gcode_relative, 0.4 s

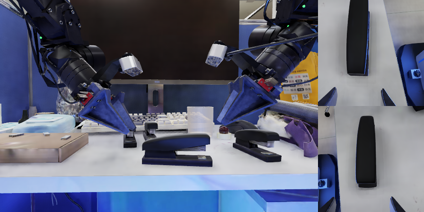R 333 -118 82, 5 66 -75, 99 -12 -3, 57. L 347 56 64, -10 -70 -71, -99 11 2, 46. Camera -32 -5 117, 100 1 -4, 1 -100 0

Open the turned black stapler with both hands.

T1 G91 G1 X1.0 Y-2.4 Z-0.4 A0.3 B0.1 C-0.6 S58.1
T2 G91 G1 X0.0 Y-0.3 Z-1.9 A0.0 B0.0 C0.0 S46.2
